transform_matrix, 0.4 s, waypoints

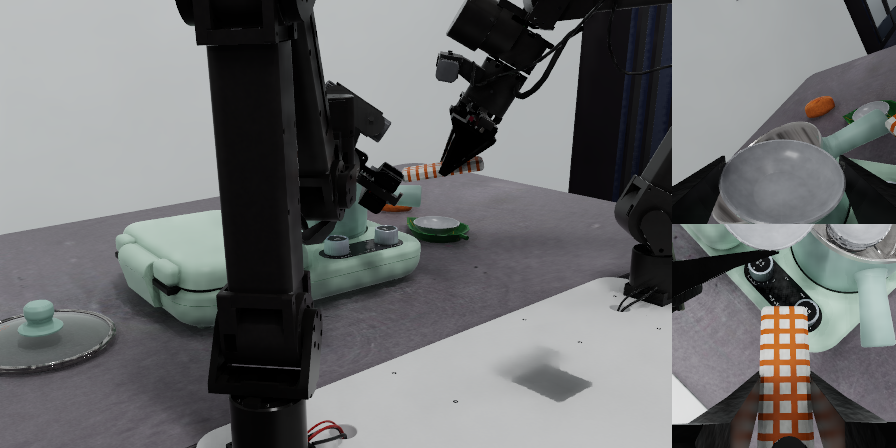R 196 -113 175, 36 33 -87, 69 -72 2, 33. L 283 -9 188, 69 -72 -3, -62 -58 -53, 78. Camera -440 593 361, 75 -61 -27, -63 -78 0
right matrix: 0.623 0.693 0.363 0.196 0.610 -0.720 0.330 -0.113 0.490 0.016 -0.871 0.175; gripper: 0.033
left matrix: -0.364 -0.624 0.692 0.283 -0.383 -0.577 -0.722 -0.009 0.849 -0.527 -0.029 0.188; gripper: 0.078

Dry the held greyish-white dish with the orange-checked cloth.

right matrix: 0.620 0.698 0.359 0.210 0.607 -0.717 0.344 -0.099 0.497 0.005 -0.867 0.200; gripper: 0.021
left matrix: -0.622 -0.359 0.696 0.284 -0.618 -0.321 -0.718 -0.011 0.481 -0.876 -0.022 0.191; gripper: 0.065
